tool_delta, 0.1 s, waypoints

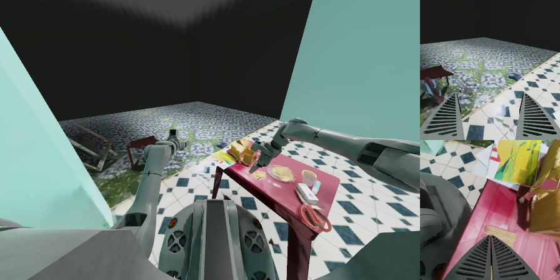R 264 538 597, -32 93 20, 51 -1 86, 0. L -205 418 766, 0 39 92, 100 -1 1, 119. Base. Camera 559, 0 46 89, 100 0 0

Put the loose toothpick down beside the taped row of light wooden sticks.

R499501501500500500500 L499500500500500500499 B500500500
